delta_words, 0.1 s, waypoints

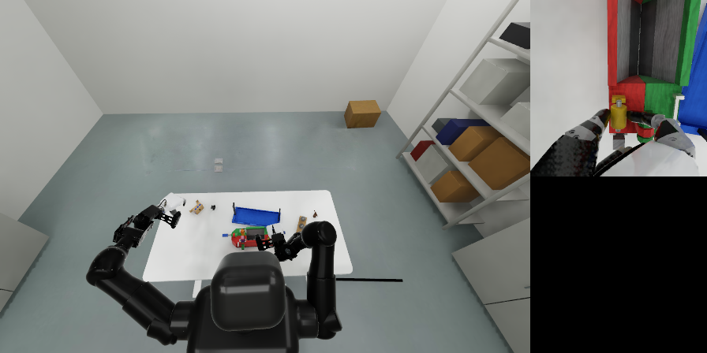R 42 1048 428, -16 99 0, -7 -1 100, 15, tips -1 129 191, -1 166 211, -15 121 160, -37 126 155, -59 132 151. L -435 956 551, 9 98 19, 39 -21 90, 32, tips 6 103 200, 7 169 213, 18 115 159, 40 119 155, 62 123 151. Camera 1141, 1 77 63, 100 -2 0

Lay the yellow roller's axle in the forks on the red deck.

R right 1 down 8 away 1 tipaway 0 close 15i500500500 L right 1 down 1 tipaway 0 open 4t500501500i500499500
